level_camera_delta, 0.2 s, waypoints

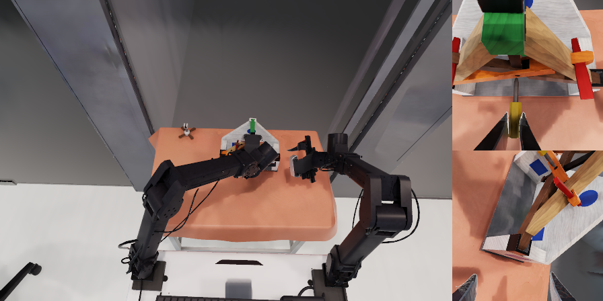R 251 859 553, -65 62 45, -16 -69 71, 60. L 90 851 537, 6 76 64, 100 0 -9, 10. Camera 991, 0 82 57, 100 0 0

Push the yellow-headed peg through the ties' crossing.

R500500500500500500501 L501499502500500499490
